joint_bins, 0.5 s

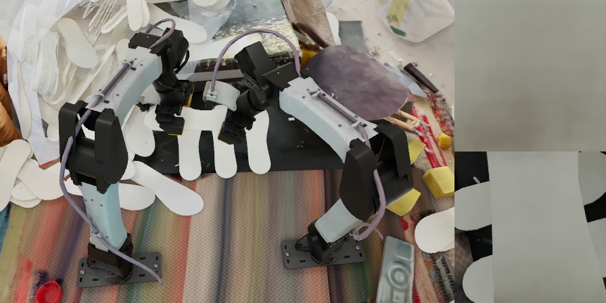R joints 26 86 73 -48 -20 -44, 302 -37 192, 25 51 -83, 95 -29 11, 84. L joints -23 111 102 -77 8 -98, 343 75 158, 1 -15 -99, 97 -26 5, 75. Camera -202 -1 893, 50 -4 -86, -9 -100 -1

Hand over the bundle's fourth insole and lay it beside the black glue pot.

128 128 127 129 128 129 231 128 128 129 128 128 128 190
